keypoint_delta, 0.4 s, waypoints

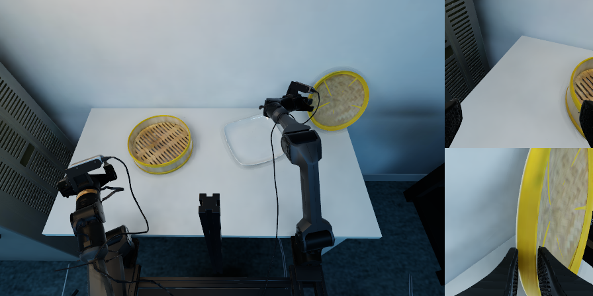R 346 789 760, 79 36 49, 60 -29 -75, 16. L -424 691 382, -42 39 82, 90 6 44, 99. Camera 920, -1 83 55, 100 1 0

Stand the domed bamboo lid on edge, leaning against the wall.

R504494506515485487494496510 L500500500
